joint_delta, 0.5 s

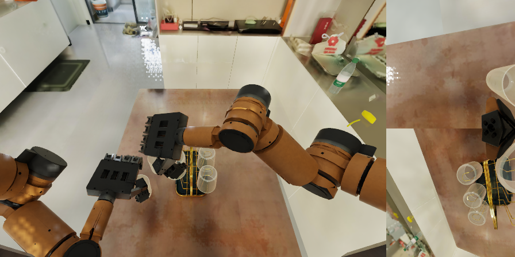R joints 160 -105 -116 -67 22 68 -26, 443 54 261, 10 -48 -87, -87 -48 16, 44, tips -88 -59 160, -117 -137 142, -78 -140 148, -37 -90 42, -19 -109 36. L joints -115 -93 9 85 -133 118 -99, 404 212 123, -9 -4 -99, 81 58 -10, 105, tips -93 60 159, -143 172 148, -120 194 146, -37 90 42, -19 109 34. Torso joints 625. Base. Head 0 49. Camera 99 3 799, 67 -2 -74, -1 -100 2

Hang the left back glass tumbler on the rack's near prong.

R485490493539488467496496t499500500i500500501m500500500r500500500l500500500 L530505472477532464499499t500501500i500500500m500501500r500500500l500500500 B500500500 E500499
